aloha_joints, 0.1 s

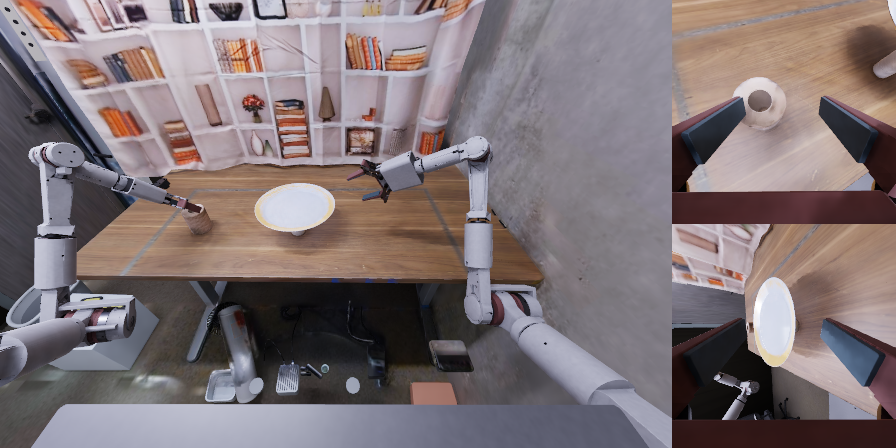R joints 152 -92 -88 -75 46 100 38, 696 -58 193, 36 75 -55, -5 -58 -82, 76. L joints -127 -68 88 -103 -44 106 8, 703 475 112, 50 -35 -79, -42 -90 13, 77. Torso joints 476. Base. Head 0 42. Camera 110 2 570, 75 0 -66, 0 -100 0
[-2.221, -1.180, 1.527, -1.797, -0.772, 1.848, 0.133, 0.99, 2.650, -1.612, -1.529, -1.302, 0.807, 1.743, 0.664, 0.98, 0.476, 0.000, 0.000, 0.000, 0.000, 0.732]

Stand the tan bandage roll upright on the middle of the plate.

[-2.172, -1.172, 1.505, -1.877, -0.694, 1.857, 0.206, 0.99, 2.650, -1.612, -1.529, -1.302, 0.807, 1.743, 0.664, 1.00, 0.476, 0.000, 0.000, 0.001, 0.000, 0.729]
